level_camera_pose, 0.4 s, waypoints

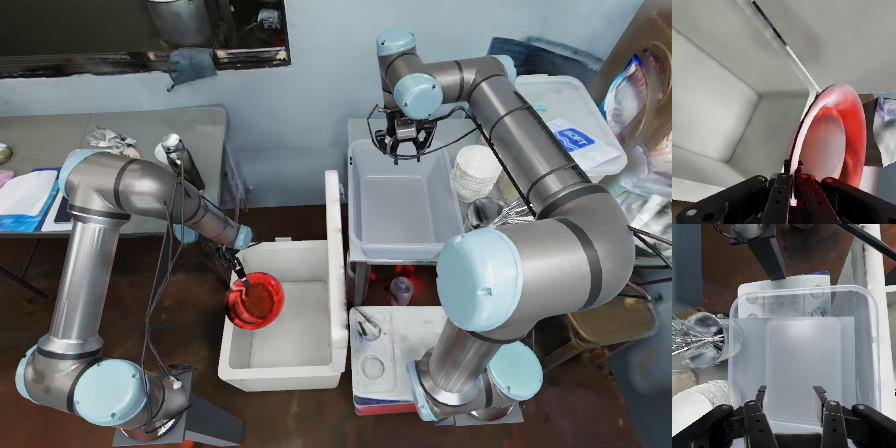R 175 716 668, 21 98 -7, -98 21 1, 50. L -327 1233 561, 38 71 -60, 36 -71 -61, 4. Camera 1799, -1 84 55, 100 1 0
R544679417521598493402521501050 L418808390538571440536429439004

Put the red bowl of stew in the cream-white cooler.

L439854387530574440532432433000
